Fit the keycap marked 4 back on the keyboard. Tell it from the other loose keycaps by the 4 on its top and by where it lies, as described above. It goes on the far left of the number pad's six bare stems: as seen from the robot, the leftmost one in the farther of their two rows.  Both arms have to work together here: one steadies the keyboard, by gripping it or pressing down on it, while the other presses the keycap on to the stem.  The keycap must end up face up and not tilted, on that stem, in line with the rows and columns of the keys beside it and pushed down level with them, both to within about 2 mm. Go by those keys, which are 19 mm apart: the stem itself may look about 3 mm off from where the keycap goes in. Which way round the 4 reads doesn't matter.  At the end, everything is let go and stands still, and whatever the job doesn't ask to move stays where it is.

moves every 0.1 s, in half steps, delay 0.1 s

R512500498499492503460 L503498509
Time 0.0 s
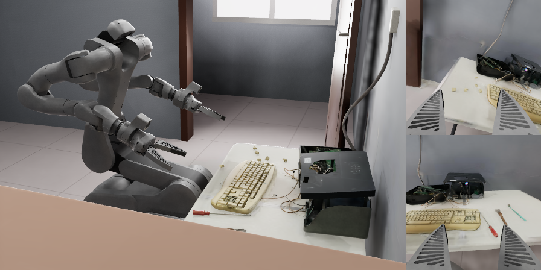C521 R482675631585543470465504406119e337633706 L526674758586537464475468409119e367630796

R526500497498486507460 L507496519
R549496494497476510460 L510494520e510502537
R566492495496468512460 L510492520e513498551
R578488492494464513460 L505496509
R582484491494464513484 L503498501
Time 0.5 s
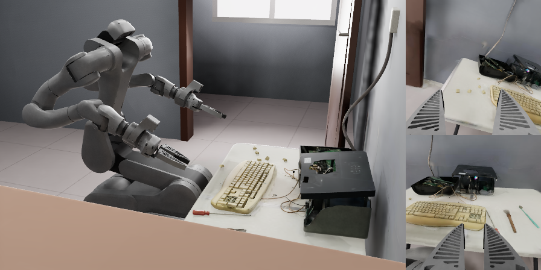C521 R492677631584552488486499401027e349652685 L527674762586537464475468409119e368630802

R583488488493466515500 Le508490540
R584490490491468516500 Le513486553
R586492496489468517500e625500319
R586496508489468517500e610462320
R580500519485470518500 Le509488531
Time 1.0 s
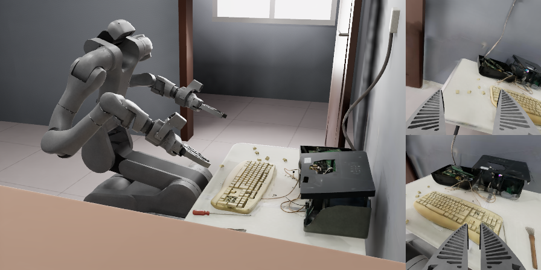C521 R512678635576565510517496402026e379662642 L527673762586537464475468409119e370628809

R571504529482472521500 Le511486536
R555506544480476520500
R545502547477478519500
R533500565477480519500e628396418
R532490563474482516500e642402445 Le508492521
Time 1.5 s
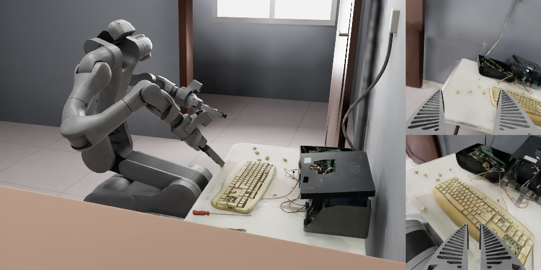C521 R520688656554582519543492410026e406644614 L527673762586537464475468409119e371626813

R535482572471484515500e661418480 Le509492524
R538480586471486513500e677426511
R538484601467488514500e685376516
R537486610465490515500e696310527
R536492608459496515500e710246565
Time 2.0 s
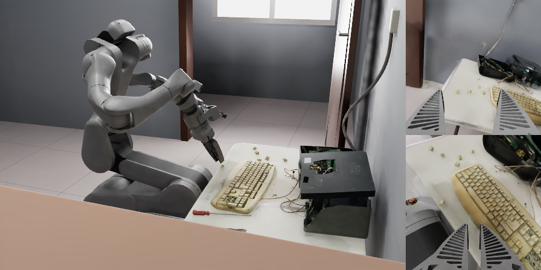C521 R520693679537592511556487418026e439623615 L527673762586537464475468409119e372625816

R535500604451500516500e716234629
R539516594450504510500e690274666 Le506494517
R550526582453506500500e650334690 Le509494518
R548532565470504494500e591410652
R532538558486500492500e543474599
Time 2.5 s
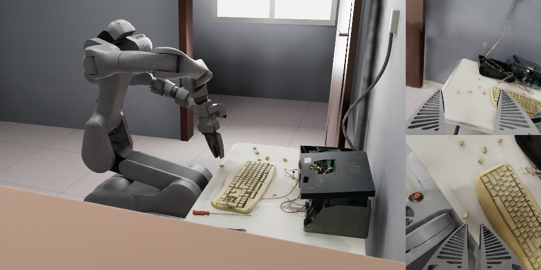C521 R523701701527595487557473423026e469594635 L527673762586537464475468409119e373625818

R511536534
R502532516
R500520504e503490509
R497508503e503482507 Le506496511
R505494502 Le506496511
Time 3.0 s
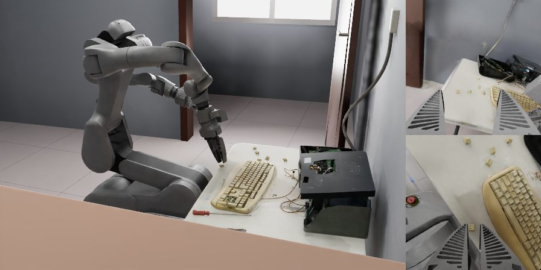C521 R525708705529595485557471423026e474592646 L527673762586537464475468409119e373624818

R501498504
hold
hold
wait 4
R499504503500502504500
R500508506498504507500
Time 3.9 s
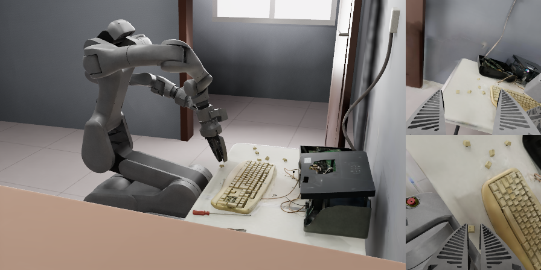C521 R525707706528595486557472423026e474590647 L527673762586537464475468409119e374624819

R500508504e506472528
R494508502e504460522
R507498502
R503500501
R499506498e501470515
